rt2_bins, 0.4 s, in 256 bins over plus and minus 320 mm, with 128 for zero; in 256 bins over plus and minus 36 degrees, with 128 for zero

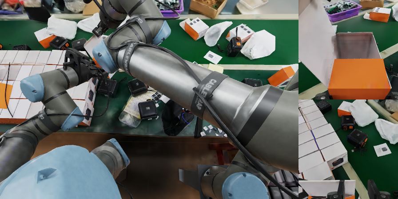R 569 221 311, 32 55 -77, 86 -51 0, 37. L 486 234 196, 71 -41 -56, -51 -86 -2, 62. Camera 76 8 752, 40 2 -92, 2 -100 -2

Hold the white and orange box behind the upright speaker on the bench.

0 134 125 134 89 151 124 149 128 128 128 128 128 128 189
